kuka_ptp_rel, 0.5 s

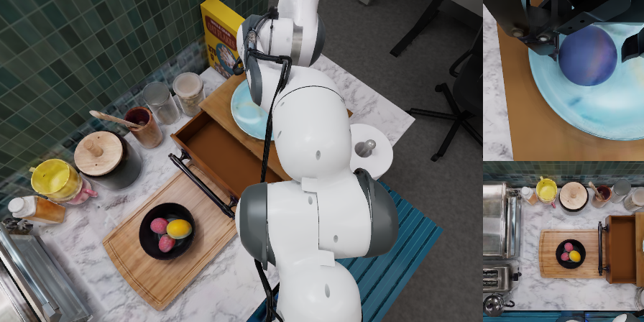R joints -40 42 -10 -71 7 113 -39, 508 -540 162, 0 1 -100, 17 98 0, 83. Camera 226 -72 943, 25 -25 -93, -72 -69 0

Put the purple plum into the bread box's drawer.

PTP_REL {A1 -0.08, A2 -0.69, A3 -0.03, A4 0.68, A5 -0.04, A6 -1.41, A7 -0.17}
GRIP(37.5)
